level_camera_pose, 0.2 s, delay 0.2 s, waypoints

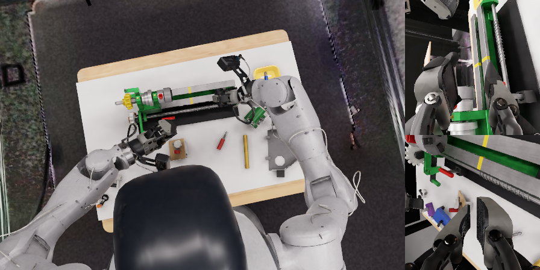R 45 1201 297, -71 70 9, 68 65 35, 6. L -91 1205 197, 83 25 50, 1 89 -46, 25. Camera 1361, 0 99 15, 100 0 0
R511800324429570509568565535006 L477801299583525550501589454025

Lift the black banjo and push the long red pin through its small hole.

R518802327430571506568564535005 L484802297587536534476590464025
